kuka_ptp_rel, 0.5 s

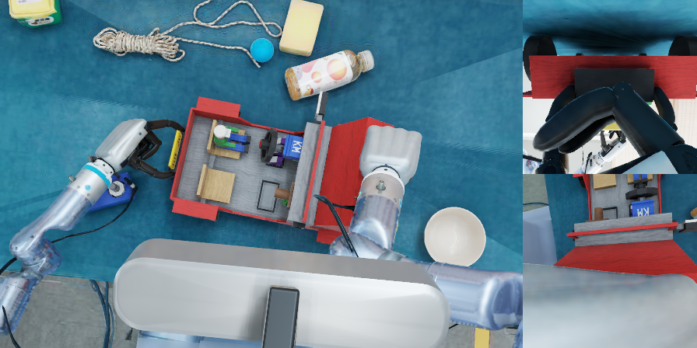R joints 98 -56 23 -115 62 74 -71, 394 -152 245, -15 35 -92, 97 -13 -21, 16, tips -29 100 107, -50 113 131, -53 87 95, -55 85 65, -70 83 53. L joints -8 -108 -68 -63 16 -22 75, 419 200 72, -8 -96 -26, 100 -8 0, 80, tips 28 85 133, 44 150 141, 38 76 82, 48 74 63, 62 70 51. Camera 222 6 1112, 17 2 -99, 12 -99 0

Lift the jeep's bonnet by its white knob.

R: PTP_REL {A1 12.91, A2 -11.68, A3 1.63, A4 17.90, A5 9.27, A6 8.57, A7 -9.51}
R: GRIP(0.0)
L: PTP_REL {A1 0.07, A2 0.04, A3 0.03, A4 -0.07, A5 -0.03, A6 -0.01, A7 0.01}
L: GRIP(35.5)
